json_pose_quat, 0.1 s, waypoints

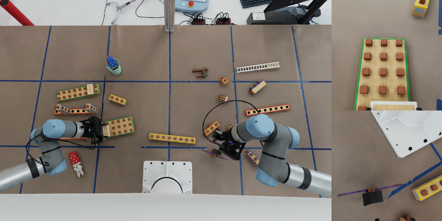R 220 -246 156, -10 25 -96, 50 85 17, 45. L 284 344 57, 8 -42 -91, -98 -20 1, 63. Camera 143 -10 1103, 24 2 -97, 1 -100 -2
{"right": {"position": [0.220, -0.246, 0.156], "rotation": [0.080, -0.251, -0.959, -0.109], "gripper": 0.045}, "left": {"position": [0.284, 0.344, 0.057], "rotation": [0.140, 0.758, -0.615, 0.166], "gripper": 0.063}}

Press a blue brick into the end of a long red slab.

{"right": {"position": [0.209, -0.325, 0.140], "rotation": [0.084, -0.028, -0.995, -0.039]}, "left": {"position": [0.284, 0.344, 0.053], "rotation": [0.140, 0.759, -0.614, 0.167], "gripper": 0.023}}
